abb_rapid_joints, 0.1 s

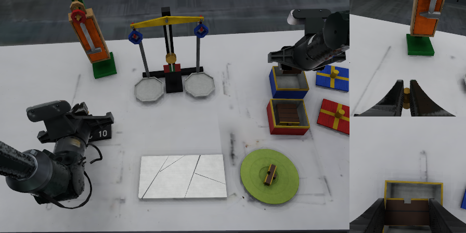R joints 4 107 -69 -3 28 8, 448 -277 84, 46 0 -89, -5 -100 -2, 46. L joints -30 105 -17 -39 -66 -7, 346 247 92, 93 14 -35, 18 -98 10, 7. Camera 17 -2 569, 52 5 -85, -2 -100 -7
T_ROB_R: MoveAbsJ [4.3,107.3,-68.9,-3.2,28.1,7.6], vmax, fine, tool0;
T_ROB_R: g_MoveTo 45.6;
T_ROB_L: MoveAbsJ [-30.0,105.4,-17.3,-39.0,-65.6,-6.8], vmax, fine, tool0;
T_ROB_L: g_MoveTo 6.7;

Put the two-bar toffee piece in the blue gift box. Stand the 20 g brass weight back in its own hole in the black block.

T_ROB_R: MoveAbsJ [3.5,107.8,-69.1,-4.7,28.9,9.3], vmax, fine, tool0;
T_ROB_R: g_MoveTo 34.9;
T_ROB_L: MoveAbsJ [-30.7,108.7,-16.4,-41.2,-67.0,-8.1], vmax, fine, tool0;
T_ROB_L: g_MoveTo 0.0;
